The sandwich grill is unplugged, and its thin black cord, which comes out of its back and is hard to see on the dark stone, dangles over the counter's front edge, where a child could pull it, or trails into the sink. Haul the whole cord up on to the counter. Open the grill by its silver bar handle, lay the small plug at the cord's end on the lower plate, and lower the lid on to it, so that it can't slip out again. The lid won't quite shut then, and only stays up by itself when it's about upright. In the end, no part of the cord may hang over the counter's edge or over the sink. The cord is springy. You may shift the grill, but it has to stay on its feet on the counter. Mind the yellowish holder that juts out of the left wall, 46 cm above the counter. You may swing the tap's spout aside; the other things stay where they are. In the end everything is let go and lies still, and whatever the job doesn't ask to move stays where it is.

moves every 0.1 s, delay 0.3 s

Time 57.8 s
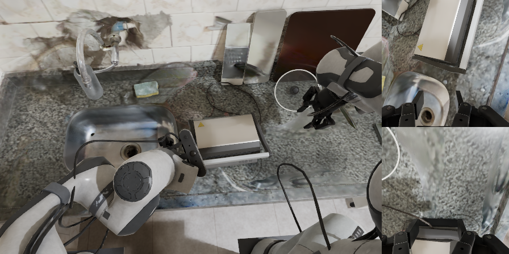C563 R597699353473596498517502401061e579574257 L493692318519588544538535414051e423576210

hold
hold
hold
hold
hold
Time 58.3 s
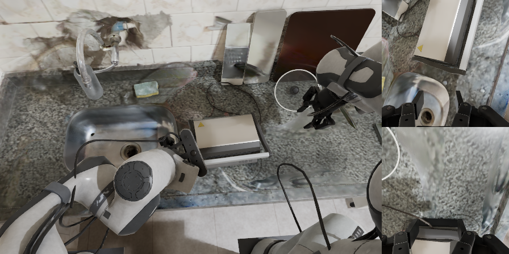C563 R597699353473596498517502401061e579574257 L494692318519588544537535414051e423576210

hold
hold
hold
hold
hold
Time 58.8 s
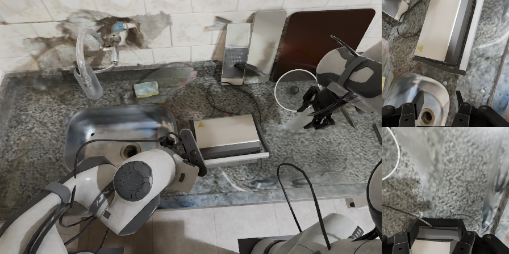C563 R597699353473596498517502401061e579574257 L494692318519588544537535414051e423576210

done
